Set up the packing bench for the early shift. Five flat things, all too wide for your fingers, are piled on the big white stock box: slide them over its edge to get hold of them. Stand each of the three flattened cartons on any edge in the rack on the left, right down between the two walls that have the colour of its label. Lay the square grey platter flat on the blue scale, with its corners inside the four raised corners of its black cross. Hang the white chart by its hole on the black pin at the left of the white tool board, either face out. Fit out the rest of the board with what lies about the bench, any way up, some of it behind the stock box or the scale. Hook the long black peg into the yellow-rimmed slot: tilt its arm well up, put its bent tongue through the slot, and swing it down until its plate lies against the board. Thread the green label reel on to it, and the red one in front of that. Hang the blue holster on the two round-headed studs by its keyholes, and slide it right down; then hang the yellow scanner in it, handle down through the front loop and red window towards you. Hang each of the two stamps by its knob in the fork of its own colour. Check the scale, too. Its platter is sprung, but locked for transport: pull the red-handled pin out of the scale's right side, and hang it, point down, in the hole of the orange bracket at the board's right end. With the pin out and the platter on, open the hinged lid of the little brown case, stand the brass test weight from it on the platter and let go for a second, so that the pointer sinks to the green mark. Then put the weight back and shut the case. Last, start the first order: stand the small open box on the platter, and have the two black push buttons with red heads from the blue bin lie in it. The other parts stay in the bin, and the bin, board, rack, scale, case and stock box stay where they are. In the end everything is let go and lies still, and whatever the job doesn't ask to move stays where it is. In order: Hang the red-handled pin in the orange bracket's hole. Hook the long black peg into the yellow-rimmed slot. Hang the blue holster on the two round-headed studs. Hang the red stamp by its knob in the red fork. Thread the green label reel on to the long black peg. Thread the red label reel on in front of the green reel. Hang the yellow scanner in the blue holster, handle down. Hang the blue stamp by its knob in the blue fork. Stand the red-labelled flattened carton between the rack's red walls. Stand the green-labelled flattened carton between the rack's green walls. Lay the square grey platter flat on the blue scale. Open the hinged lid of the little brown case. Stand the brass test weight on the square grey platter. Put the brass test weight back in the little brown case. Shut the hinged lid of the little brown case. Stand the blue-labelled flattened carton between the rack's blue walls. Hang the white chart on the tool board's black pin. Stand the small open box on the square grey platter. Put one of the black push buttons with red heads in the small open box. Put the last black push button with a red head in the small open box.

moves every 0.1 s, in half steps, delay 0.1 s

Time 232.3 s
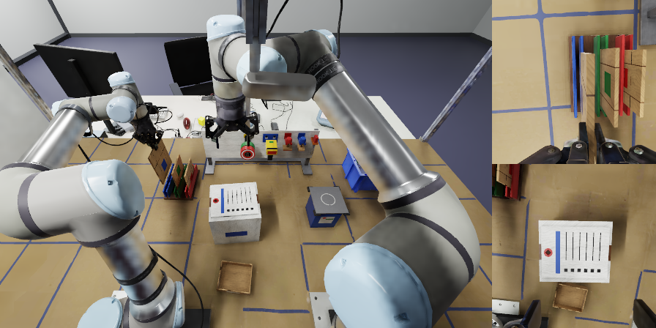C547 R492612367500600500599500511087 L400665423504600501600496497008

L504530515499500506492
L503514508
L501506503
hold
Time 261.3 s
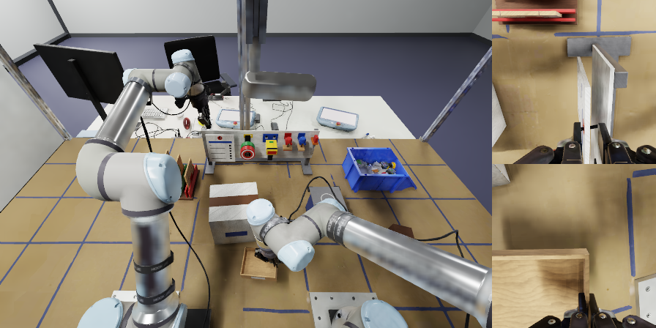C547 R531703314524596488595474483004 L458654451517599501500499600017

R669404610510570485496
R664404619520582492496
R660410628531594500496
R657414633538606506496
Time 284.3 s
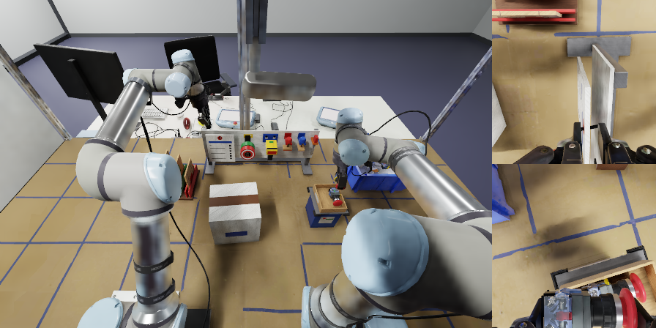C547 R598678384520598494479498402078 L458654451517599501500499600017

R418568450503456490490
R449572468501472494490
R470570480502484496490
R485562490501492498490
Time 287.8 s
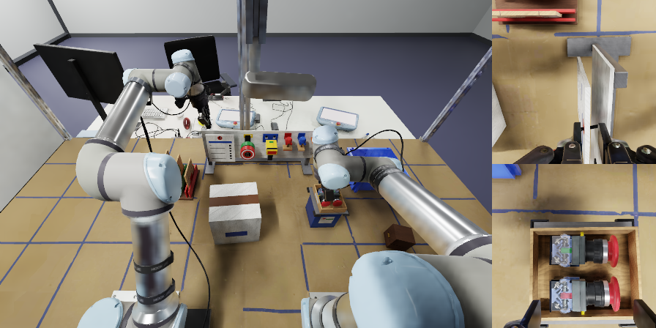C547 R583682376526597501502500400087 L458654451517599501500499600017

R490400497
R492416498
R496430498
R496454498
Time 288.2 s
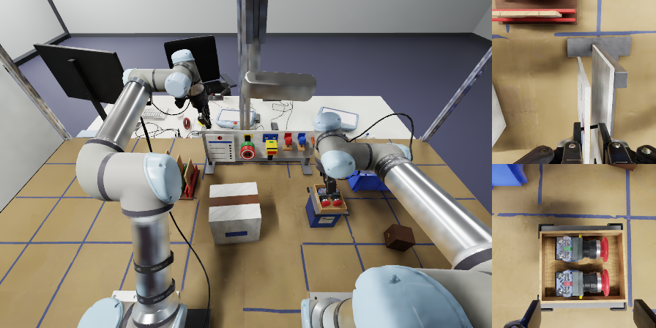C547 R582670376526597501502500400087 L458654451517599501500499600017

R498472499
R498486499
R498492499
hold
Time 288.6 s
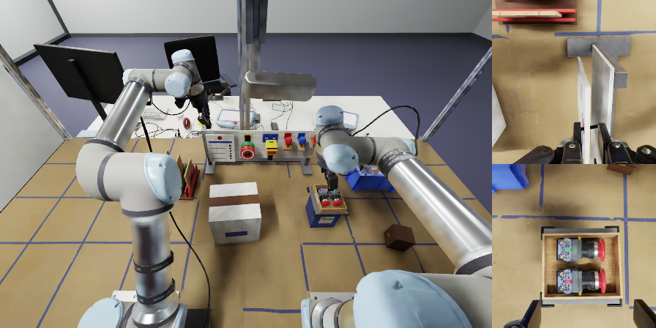C547 R582665376526597501502500400087 L458654451517599501500499600017

hold
hold
hold
hold
L500500500500500500540
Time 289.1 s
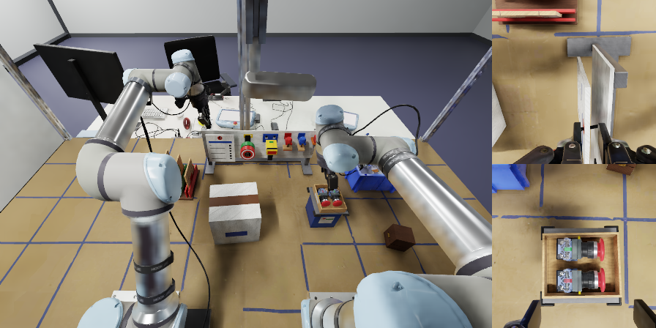C547 R581665376526597501502500400087 L458654451517599501500499600017

L500500500500500500540
L500500500500500500540
L500500500500500500540
L500500500500500500540
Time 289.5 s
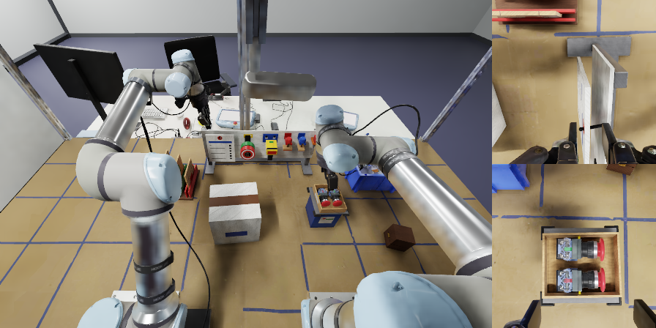C547 R581665376526597501502500400087 L458654451517599501500499600032

L500500500500500500540
L500500500500500500532
L500500500500500500530
L500500500500500500527
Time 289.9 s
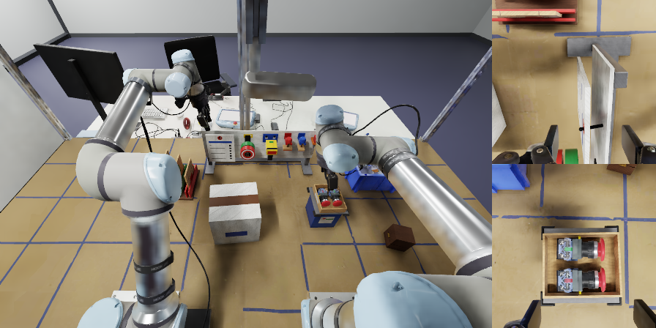C547 R581665376526597501502500400087 L458654451517599501500499600066

L500500500500500500516
hold
hold
hold
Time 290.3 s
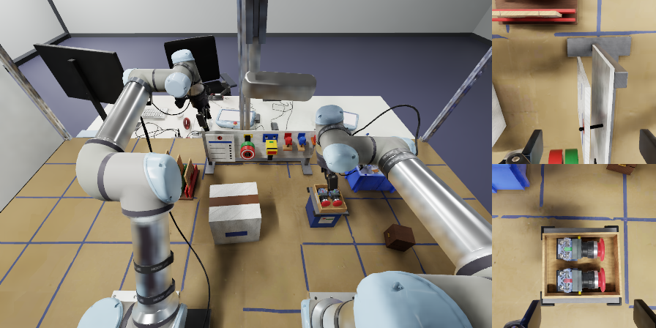C547 R581665376526597501502500400087 L458654451517599501500499600087

hold
hold
hold
hold
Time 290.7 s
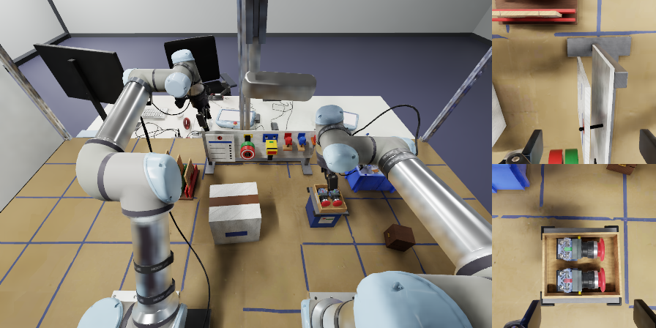C547 R581665376526597501502500400087 L458654451517599501500499600087

hold
hold
hold
hold
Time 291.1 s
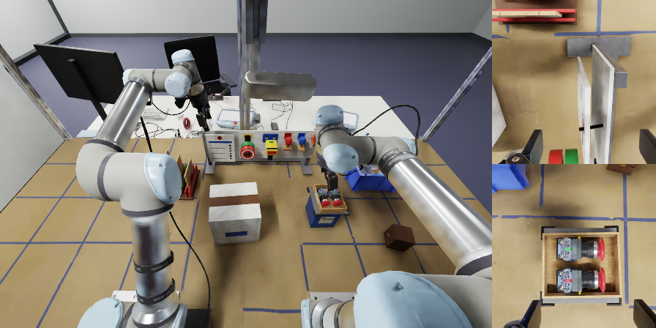C547 R581665376526597501502500400087 L458654451517599501500499600087

hold
hold
hold
hold
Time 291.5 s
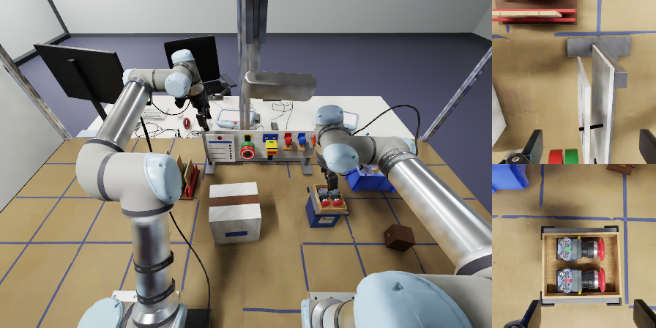C547 R581665376526597501502500400087 L458654451517599501500499600087

done
